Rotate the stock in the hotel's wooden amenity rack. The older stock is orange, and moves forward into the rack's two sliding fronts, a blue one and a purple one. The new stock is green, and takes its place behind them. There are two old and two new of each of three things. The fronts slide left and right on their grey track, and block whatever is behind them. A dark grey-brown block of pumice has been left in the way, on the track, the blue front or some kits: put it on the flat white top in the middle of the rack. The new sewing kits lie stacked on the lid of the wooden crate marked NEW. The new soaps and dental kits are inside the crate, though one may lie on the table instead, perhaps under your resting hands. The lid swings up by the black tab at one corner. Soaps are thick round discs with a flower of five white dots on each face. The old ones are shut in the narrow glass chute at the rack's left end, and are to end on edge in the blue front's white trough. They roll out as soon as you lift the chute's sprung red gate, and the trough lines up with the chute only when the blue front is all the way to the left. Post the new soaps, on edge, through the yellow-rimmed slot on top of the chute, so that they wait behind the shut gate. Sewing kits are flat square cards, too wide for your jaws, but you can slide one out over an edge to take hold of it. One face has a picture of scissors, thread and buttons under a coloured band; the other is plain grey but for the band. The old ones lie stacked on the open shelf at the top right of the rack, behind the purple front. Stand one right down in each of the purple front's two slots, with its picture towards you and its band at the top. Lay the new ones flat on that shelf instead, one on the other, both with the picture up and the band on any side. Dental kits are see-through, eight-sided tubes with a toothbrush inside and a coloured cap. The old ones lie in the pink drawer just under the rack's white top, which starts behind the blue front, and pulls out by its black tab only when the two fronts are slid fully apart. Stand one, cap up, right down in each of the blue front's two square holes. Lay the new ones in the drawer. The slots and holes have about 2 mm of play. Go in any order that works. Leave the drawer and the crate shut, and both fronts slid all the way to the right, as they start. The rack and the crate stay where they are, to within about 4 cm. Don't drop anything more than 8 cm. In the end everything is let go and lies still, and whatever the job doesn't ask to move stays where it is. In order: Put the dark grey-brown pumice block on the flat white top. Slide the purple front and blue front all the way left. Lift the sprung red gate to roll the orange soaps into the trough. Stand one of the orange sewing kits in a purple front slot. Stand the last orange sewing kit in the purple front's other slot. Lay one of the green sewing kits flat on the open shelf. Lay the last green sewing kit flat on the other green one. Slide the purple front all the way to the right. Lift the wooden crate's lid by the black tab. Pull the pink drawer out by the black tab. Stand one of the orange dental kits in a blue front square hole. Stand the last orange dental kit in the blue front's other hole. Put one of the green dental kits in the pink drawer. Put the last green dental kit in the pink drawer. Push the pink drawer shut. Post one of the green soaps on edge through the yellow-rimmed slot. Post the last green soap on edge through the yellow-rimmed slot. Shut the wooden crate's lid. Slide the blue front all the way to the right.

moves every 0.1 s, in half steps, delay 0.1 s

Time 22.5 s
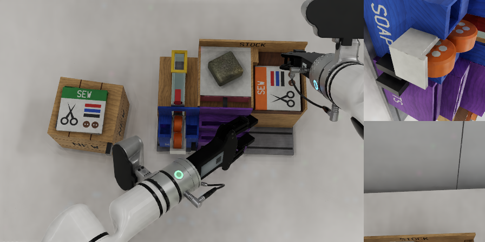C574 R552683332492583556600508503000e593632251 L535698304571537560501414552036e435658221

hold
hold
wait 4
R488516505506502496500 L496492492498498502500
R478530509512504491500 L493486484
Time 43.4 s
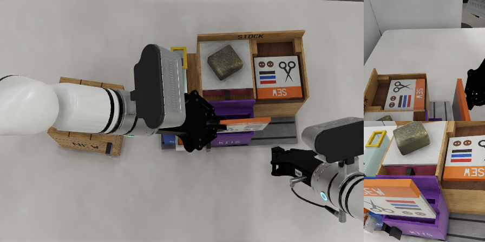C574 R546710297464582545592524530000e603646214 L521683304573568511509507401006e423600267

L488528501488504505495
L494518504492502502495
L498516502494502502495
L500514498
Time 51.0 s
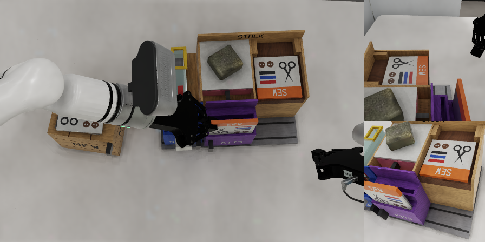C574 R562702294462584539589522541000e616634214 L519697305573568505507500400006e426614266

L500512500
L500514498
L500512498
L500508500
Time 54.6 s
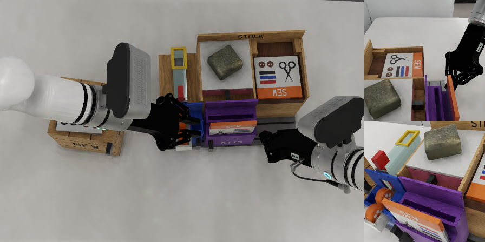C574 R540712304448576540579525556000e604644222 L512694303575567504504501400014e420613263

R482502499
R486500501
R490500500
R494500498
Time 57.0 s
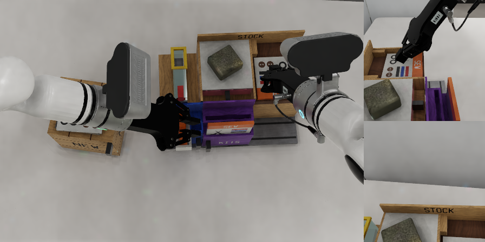C574 R543693332482577561598508518000e591643241 L512694303575567504504501400014e420613263

R504500534502512492500
R501506526502508494500
R503510522500506494500
R501508518500504496500
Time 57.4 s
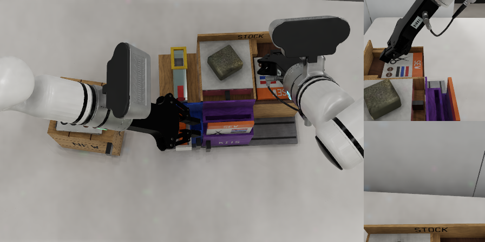C574 R544694337490577563599503512000e586642246 L512694303575567504504501400014e420613263

R501504516502504498500
R503506514
R503508512500502496500
R503506512500504496500
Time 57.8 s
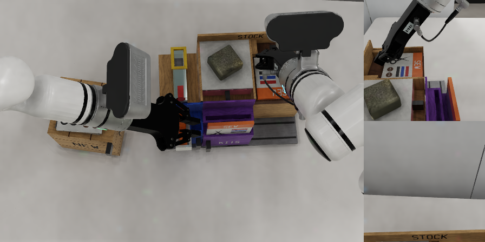C574 R544695340493577563600502509000e584641248 L512694303575567504504501400014e420613263

R501504512
R502504508
R502500504
hold
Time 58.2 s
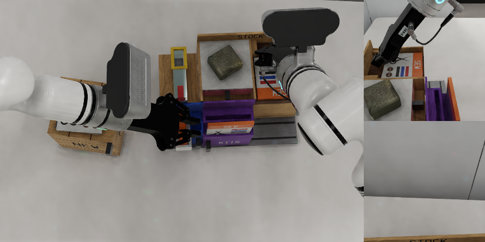C574 R544696342494577563600501508000e582641249 L512694303575567504504501400014e420613263

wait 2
R506510502
R510520504502500498500
R510518498
R504508494
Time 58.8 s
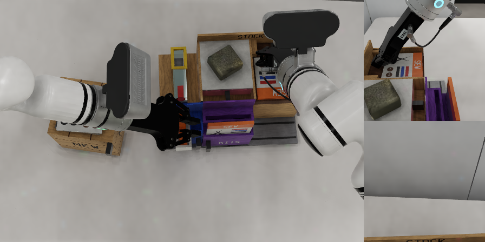C574 R545698342495577564600500508000e582642248 L512694303575567504504501400014e420613263

R503500482
R505502468
R508504460
R508506458e519506481
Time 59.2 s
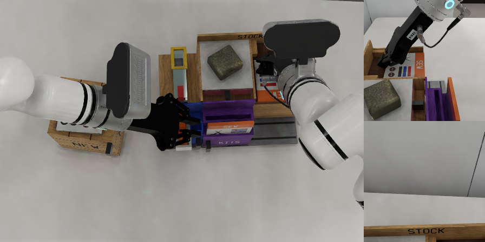C574 R545698338495576565600500508000e584643246 L512694303575567504504501400014e420613263

R507490478e516494499
R510472498
R508466496509506514526
R503474484515508527526
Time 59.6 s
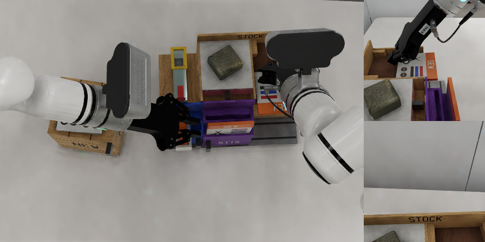C574 R544693334492574566600504508005e588645241 L512694303575567504504501400014e420613263

R515488475517510531520
R515484475520510533500
R513488469516512533500
R510492463514512533500
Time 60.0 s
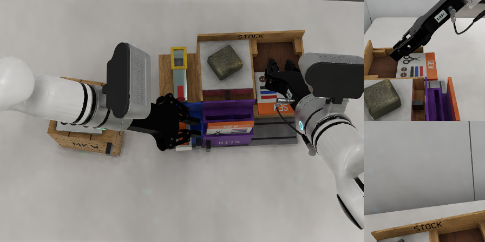C574 R546689330481563575597524504025e592650227 L512694303575567504504501400014e420613263

R510494459514514533500
R514496453512516534500
R514496447510518536500
R517498443508520536500
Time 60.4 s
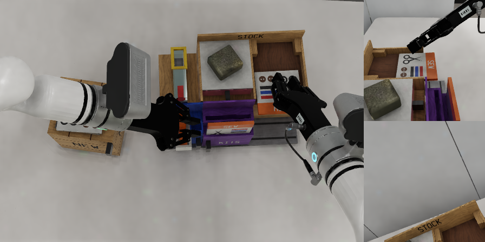C574 R547687320474548584587550498025e591653203 L512694303575567504504501400014e420613263

R517502441506520534500e479492401
R517502441504520534500e478484407
R518504449503520532500
R516508455506522536500
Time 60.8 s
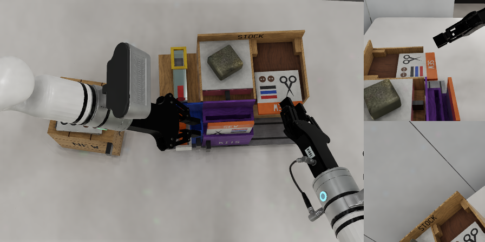C574 R550686311475540588573567490025e587652187 L512694303575567504504501400014e420613263

R508512466506520536500
R509514472506520536500
R501514484508518536500
R500520492508518536500
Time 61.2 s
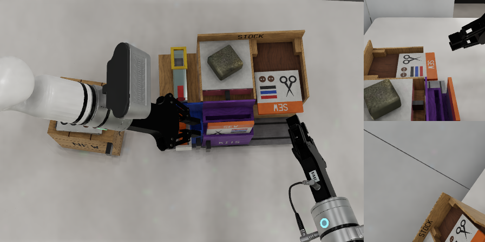C574 R551688304479529593552584485025e580650177 L512694303575567504504501400014e420613263

R496522502510518536500
R492524510510516536500
R489522515509514532500
R491514514509512528500
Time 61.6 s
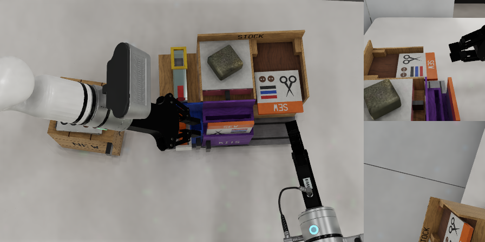C574 R550695305485518597525596486025e574652178 L512694303575567504504501400014e420613263

R490510510507510524500
R494504506505506512500
R494504506502504510500
R496508506503506512500
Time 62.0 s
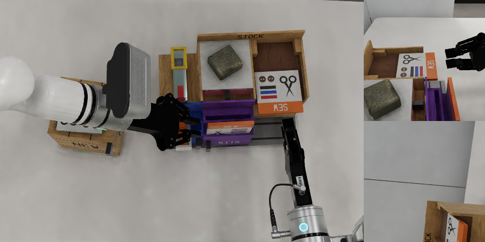C574 R549696306488514598514598488025e571655182 L512694303575567504504501400014e420613263

R496512506505506514500
R496508508505506514500e505510526
R496508508505506514500e507508528
R496504504502504510500
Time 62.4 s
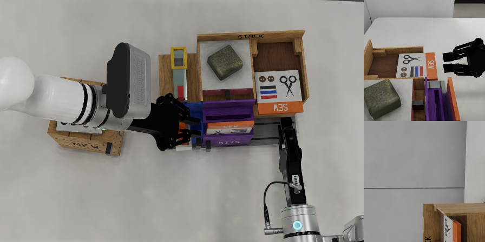C574 R548699308492510599504599490025e570656186 L512694303575567504504501400014e420613263

hold
hold
hold
hold
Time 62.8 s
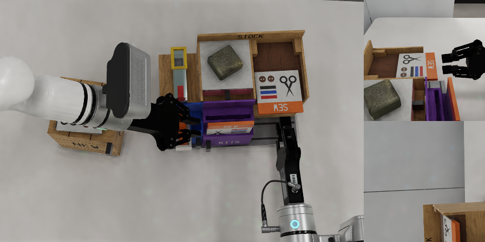C574 R548699308493509599501600491025e570657188 L512694303575567504504501400014e419614262

R497502520 L478492497504498490500
R494502540500496500500 L454484492507498480500
R492498546 L434490491507496478500
R494498540 L436490491507496476500
R495494524500500500484 L462498494501496486500
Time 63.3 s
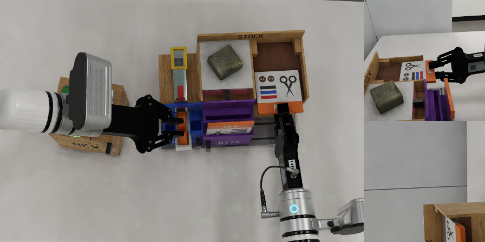C574 R547699315491509599501600491025e571658193 L503690302583555508504508400014e412619255

R496486510502500500484e514500509 L488504493496498496500
R502492502500500500480e516500505 L504498498
R504498500500500500489
R504500500500500500495
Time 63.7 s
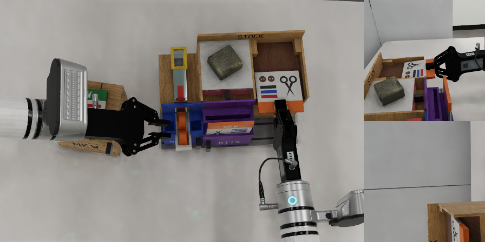C574 R547698317491509599501600491006e572658195 L500690301585552508505507400014e409622251

R502502500500500500494
R502502500500500500494
R501476488500498496494
R501452476500496494494
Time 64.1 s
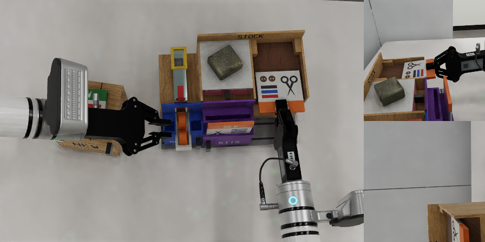C574 R547696317491509599502600491006e573658194 L500690301585552508505507400014e409622251

R499454476503490484494
R495470482503482472494
R491470488505478468494e558484491
R490468490505478468494e558484497
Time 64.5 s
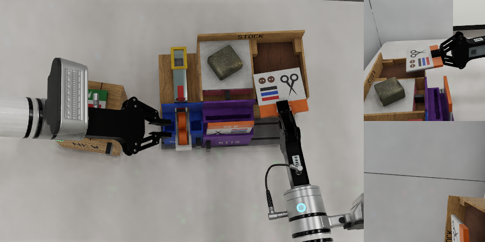C574 R545687313483508598516599495006e578655188 L500690301585552508505507400014e409622251

R490470492505478468494
R490468492505478468494
R492470492505478468494
R490468492505478468494
